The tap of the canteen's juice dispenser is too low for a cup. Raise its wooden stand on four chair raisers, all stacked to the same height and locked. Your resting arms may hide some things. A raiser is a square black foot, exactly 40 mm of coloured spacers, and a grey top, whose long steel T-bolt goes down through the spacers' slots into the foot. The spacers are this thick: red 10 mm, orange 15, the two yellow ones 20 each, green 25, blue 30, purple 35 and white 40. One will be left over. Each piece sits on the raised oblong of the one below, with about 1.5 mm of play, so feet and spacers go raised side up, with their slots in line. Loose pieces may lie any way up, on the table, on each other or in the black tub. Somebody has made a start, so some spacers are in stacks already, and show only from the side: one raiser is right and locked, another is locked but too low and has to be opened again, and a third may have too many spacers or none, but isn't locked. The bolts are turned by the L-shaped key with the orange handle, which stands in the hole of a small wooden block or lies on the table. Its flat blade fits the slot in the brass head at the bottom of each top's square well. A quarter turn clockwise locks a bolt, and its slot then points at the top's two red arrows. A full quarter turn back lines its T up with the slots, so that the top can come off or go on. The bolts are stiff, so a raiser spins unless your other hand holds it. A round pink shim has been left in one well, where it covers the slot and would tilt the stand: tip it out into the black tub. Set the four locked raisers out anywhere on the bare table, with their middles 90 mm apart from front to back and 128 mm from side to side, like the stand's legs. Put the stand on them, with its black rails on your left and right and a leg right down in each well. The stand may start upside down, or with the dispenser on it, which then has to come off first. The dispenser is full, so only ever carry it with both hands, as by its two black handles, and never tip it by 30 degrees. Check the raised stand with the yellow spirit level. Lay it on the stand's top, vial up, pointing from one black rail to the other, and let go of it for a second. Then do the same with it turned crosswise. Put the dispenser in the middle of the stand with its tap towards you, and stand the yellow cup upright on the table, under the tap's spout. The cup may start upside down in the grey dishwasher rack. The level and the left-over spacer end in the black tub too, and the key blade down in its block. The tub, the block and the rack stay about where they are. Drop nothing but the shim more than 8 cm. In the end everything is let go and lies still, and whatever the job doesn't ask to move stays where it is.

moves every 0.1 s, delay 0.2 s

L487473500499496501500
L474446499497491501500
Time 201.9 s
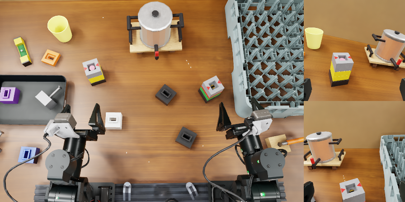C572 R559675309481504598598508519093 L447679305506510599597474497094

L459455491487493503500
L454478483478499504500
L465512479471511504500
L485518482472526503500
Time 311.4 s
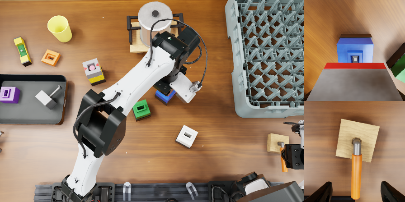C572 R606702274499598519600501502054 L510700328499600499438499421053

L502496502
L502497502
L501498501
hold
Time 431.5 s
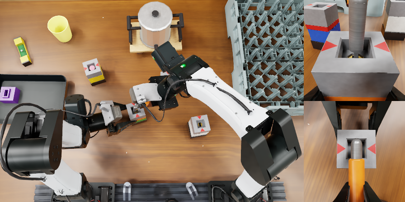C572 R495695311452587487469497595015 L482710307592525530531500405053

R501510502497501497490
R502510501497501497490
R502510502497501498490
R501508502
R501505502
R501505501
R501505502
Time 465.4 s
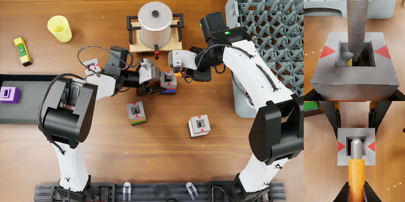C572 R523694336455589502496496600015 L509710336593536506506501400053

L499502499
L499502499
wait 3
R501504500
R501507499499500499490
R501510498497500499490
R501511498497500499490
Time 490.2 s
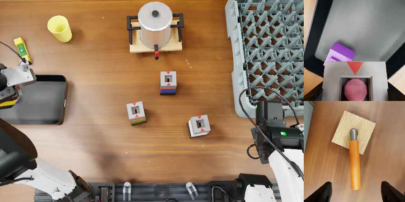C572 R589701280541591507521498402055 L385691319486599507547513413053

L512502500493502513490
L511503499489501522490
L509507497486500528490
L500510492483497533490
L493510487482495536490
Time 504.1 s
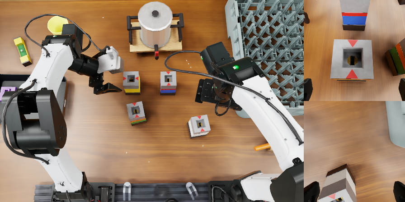C572 R545689309508599509599493487081 L471695335571571501504497400092

R481504470492477506500 L498497500
R486504477493483505500
R492504485495490503500 L499502499
R496504489496494502500 L499502500
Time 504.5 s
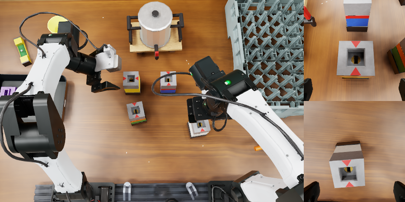C572 R539689300501600503599498515081 L470693335570571503503500400092

R499504491497497501500 L499502499
R500504492497498501500
R500504492497499501500
R500504492
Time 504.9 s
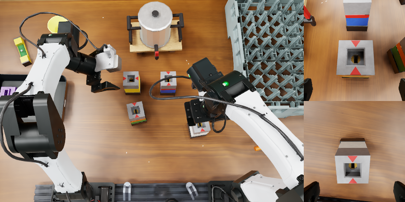C572 R538689299501600502598499518081 L470693335570571503503500400092

R500503494
R500501496
hold
hold
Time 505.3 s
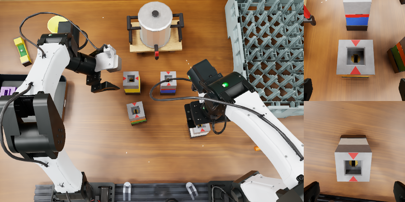C572 R538690298500600500598500519081 L470693335570571503503500400092

hold
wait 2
R502516493499501499500
R504533486497501498500
R503540489497502498500
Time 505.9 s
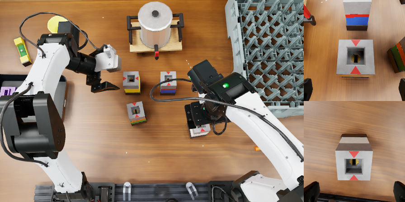C572 R538691296500600499598500519081 L470693335570571503503500400092

R500537495499503499500
R497527503501503500500
R496521506
R495514509501503500500
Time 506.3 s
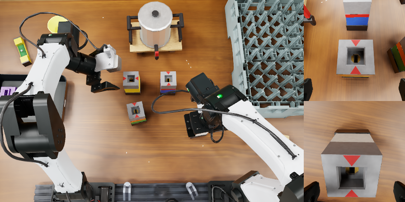C572 R539703293501600498598500520081 L470693335570571503503500400092

R496511509502503501500
R497507506
R499505503
R500504503
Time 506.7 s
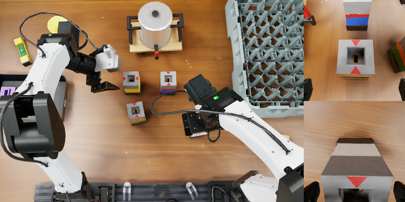C572 R538706295499600501598501519081 L470693335570571503503500400092

R499504503
R499504503
R499504503
R500504502
R500503501
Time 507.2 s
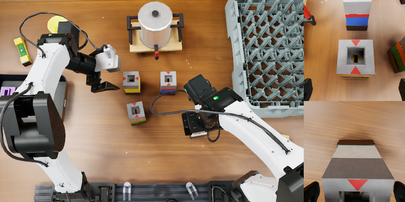C572 R537706296499600501598501518081 L470693335570571503503500400092

hold
hold
hold
R501500500500500499461
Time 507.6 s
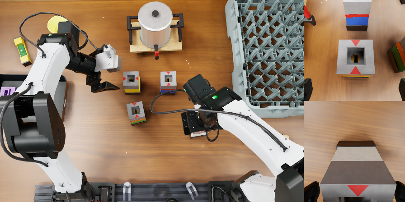C572 R537707296499600500599501517081 L470693335570571503503500400092

R501500500500499499461
R500500500500499500481
R500500500500499500490
R500500500499499500490
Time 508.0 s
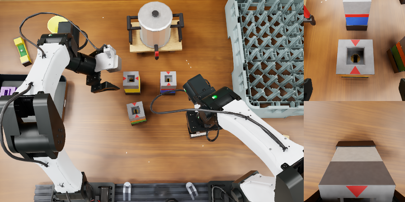C572 R537707296500600500599500517052 L470693335570571503503500400092

R500500500500499500490
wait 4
R497486505501500501490
R493472509503499502490
R483464517503500502490
R473460526504501502490
R456476538504505502490
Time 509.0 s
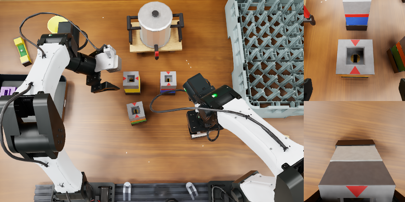C572 R536701297501600498598499518052 L470693335570571502503500400092

R444492546504509501490
R447503542503512501490
R454504537504513502490
R470497527505513503490
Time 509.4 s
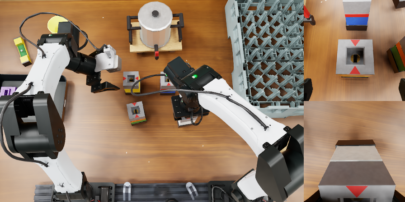C572 R521701307502600496599498516052 L470693335570571502503500400092

R478491521506511503490
R487488514505508503490
R490487511505506502490
R493488509505504502490
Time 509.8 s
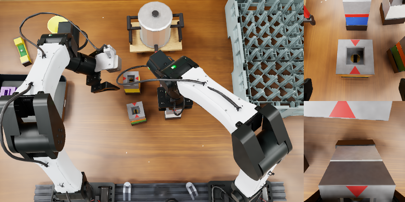C572 R515704312502600497600498507052 L470693335570571502503500400092

R493488508505503502490
R494488508504502502490
R494488508504502502490
R496490507504502502490
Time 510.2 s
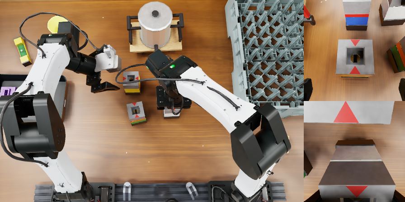C572 R514703313501600498600499505052 L470693335570571502503500400092

R498493504503501501490
R500495502
R500495502
R500496502
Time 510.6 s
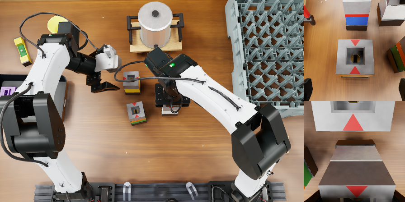C572 R513702314500600500600500504052 L470693335570571502503500400092

R500496501
R500497500
R500497500
R500497500
R500497500
R500497500
R500498500
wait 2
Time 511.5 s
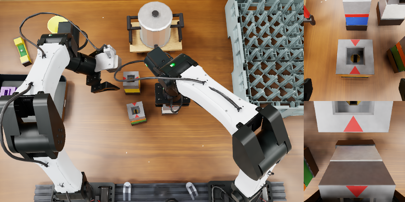C572 R513701314500600501600500504052 L470693335570571502503500400092

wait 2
R501506496
R501511491501500500490
R500511493502500501490
R500511494501501500490
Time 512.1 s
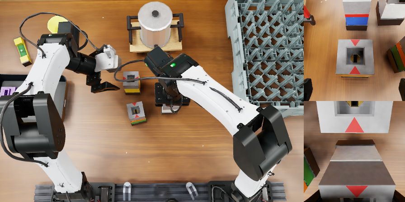C572 R512702314498600504600502504052 L470693335570571502503500400092

R501509497
R503507496
R504507494
R504507495
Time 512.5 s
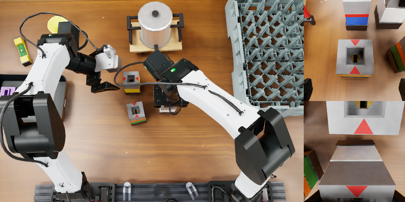C572 R511702314497600506600503504052 L470693335570571502503500400092

R504507495
R504507495
R503506496
R501503497
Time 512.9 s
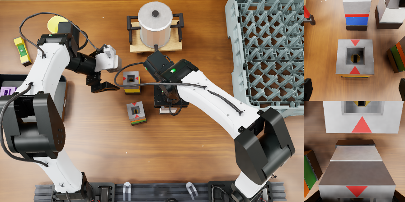C572 R512703314497600505600502503052 L470693335570571502503500400092

R500502499
hold
hold
hold
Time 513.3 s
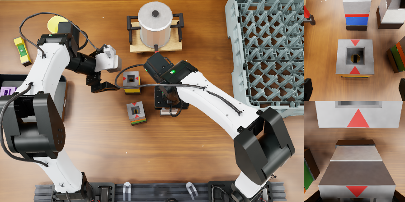C572 R512704313498600504600502503052 L470693335570571502503500400092

R501503499
R501505499499500499490
R502506499498500498490
R501507499498500498490
R501508499497500498490
R501510498497500498490
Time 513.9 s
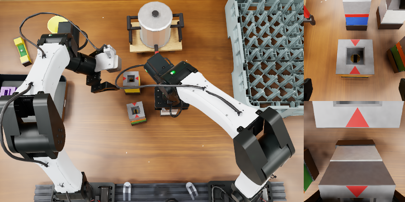C572 R512705313498600504600502503052 L470693335570571502503500400092

R501510499497499498490
R501509499497499498490
R501509499497500498490
R501509499497499498490
R501509499497499498490
R501508499497500498490
R500506499
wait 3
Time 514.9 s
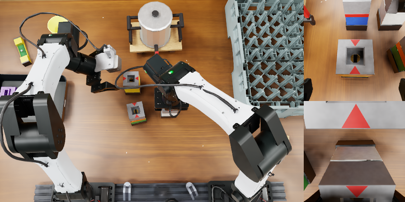C572 R513707313500600502600500503052 L470693335570571502503500400092

R499500501500500500540 L481489505502495500500
R499500501500499500540 L462479509504489500500
R499500501500500500524 L445469512505484500500
L440460513507483501500
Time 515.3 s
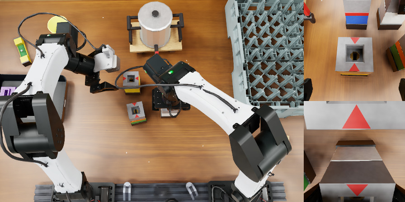C572 R512707313500600502600500503091 L465693335570571504509497400092

R497485503501500501500 L448459512508485501500
R495470505503500503500 L456462511508488502500
R495464505503500503500 L472472506505493501500
R498464501503500502500 L483479504503495501500
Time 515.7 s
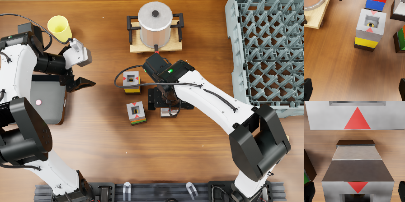C572 R512704313500600502600500503091 L446686336568571518529497404092

R498470499502499502500 L492484504504498501500
R495475500502499502500 L496486505504499501500
R478477497502495503500 L498487506505500501500
R462480495501492503500 L498487506505500501500
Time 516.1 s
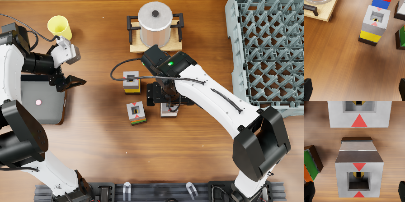C572 R512696314501600501600499503091 L442684336567571520533495406092

R447486491500490502500 L498487506505500501500
R443494488498490501500 L498487506505500501500
R450498488498492500500 L499489504504500501500
R458498490498494501500 L500492502503500501500
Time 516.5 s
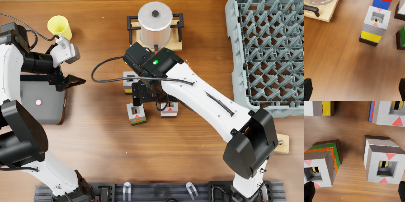C572 R496690312499600503599501515091 L442682337567571521533497406092

R474499491498497500500 L500494501
R486499491498498500500 L500496501
R495500493
R497500496
